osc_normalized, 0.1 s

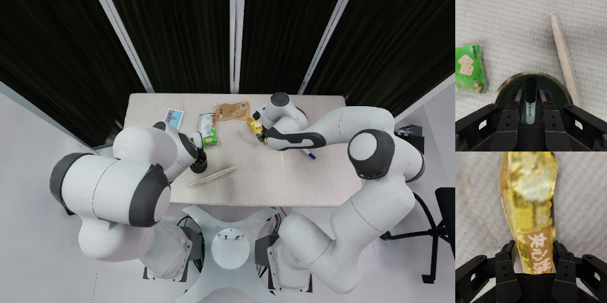R 521 -143 24, 1 0 -100, 63 -78 1, 43. L 359 166 85, 7 -33 -94, -97 -23 0, 19. Camera -26 21 1139, 38 2 -93, 8 -100 1

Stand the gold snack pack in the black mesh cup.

[0.000, 0.000, 0.000, 0.006, -0.001, -0.002, 0.93, 0.000, 0.002, 0.000, 0.000, 0.000, 0.000, 0.56]
